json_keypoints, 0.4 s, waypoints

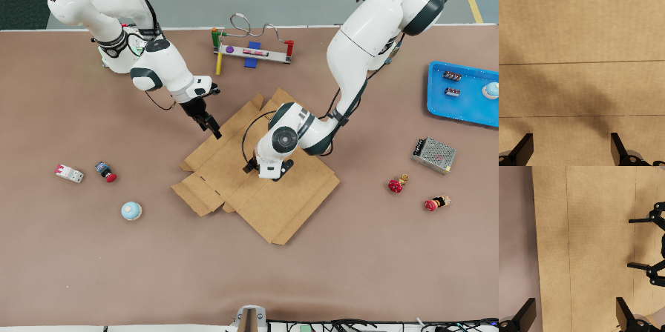R 392 -121 85, 35 36 -87, 61 62 50, 88. L 467 35 13, -21 -21 -96, 71 -70 0, 85. Camera 875 20 1044, -35 -1 -94, 0 100 -1
{"right": {"points": [350.4, -164.5, 188.7, 359.1, -154.6, 57.7, 424.6, -87.6, 111.8]}, "left": {"points": [492.1, 59.5, 128.0, 504.3, -2.2, 13.1, 429.4, 71.8, 13.6]}}

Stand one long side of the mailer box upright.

{"right": {"points": [350.7, -165.1, 191.7, 359.7, -155.0, 60.9, 424.9, -88.4, 114.8]}, "left": {"points": [493.4, 57.5, 107.5, 502.8, -8.5, -5.3, 427.8, 65.3, -5.7]}}
